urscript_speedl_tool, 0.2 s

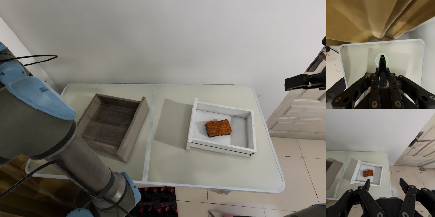R 374 416 349, 2 86 51, 100 -1 -4, 88. L -613 663 528, 0 100 0, 12 0 99, 28. Camera 853, -5 82 57, 100 7 0

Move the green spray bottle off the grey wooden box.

speedl(in_tool([0.000, 0.000, 0.000, 0.00, 0.00, 0.00]), a=5) # right
rq_move(0) # right
speedl(in_tool([-0.001, 0.002, 0.009, 0.00, 0.00, 0.00]), a=5) # left
rq_move(254) # left
